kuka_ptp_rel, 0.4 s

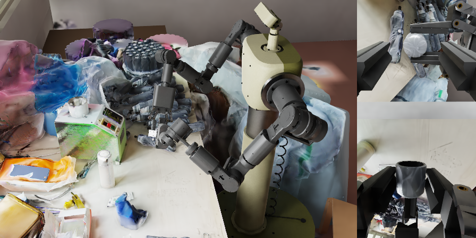R joints -55 103 83 -97 21 112 114, 469 -38 203, 21 50 -84, -98 5 -21, 35. L joints -119 -97 117 -96 -54 83 -34, 468 5 222, 6 -86 -50, -19 -50 84, 58. Camera 533 1500 1315, -8 -82 -56, -99 10 0

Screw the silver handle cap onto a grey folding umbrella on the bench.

R: GRIP(30.4)
L: PTP_REL {A1 0.20, A2 -0.96, A3 4.81, A4 4.22, A5 1.24, A6 -6.11, A7 0.31}
L: GRIP(57.4)
